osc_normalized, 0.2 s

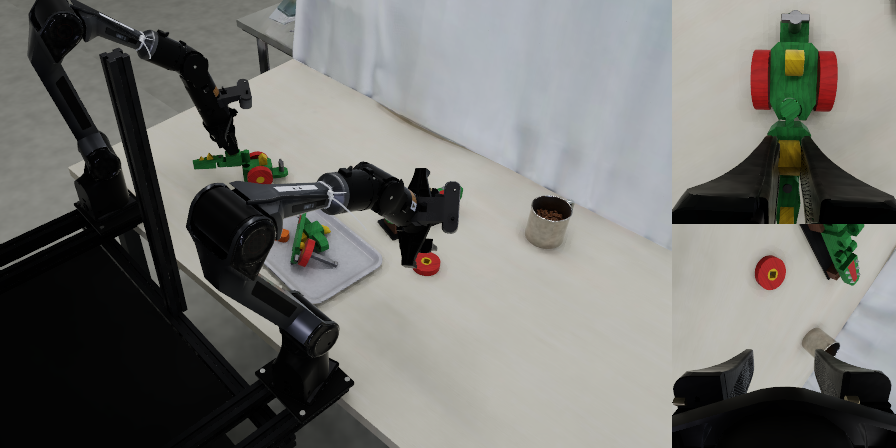R 284 -314 185, 64 -3 -76, 69 46 56, 56. L 257 213 103, 24 -15 -96, -54 -84 0, 14. Camera -424 -796 967, 52 52 -68, 71 -70 0

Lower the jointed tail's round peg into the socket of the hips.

[0.000, 0.000, 0.000, 0.000, 0.000, 0.000, -0.14, -0.002, -0.002, -0.003, -0.001, -0.001, 0.007, 1.00]
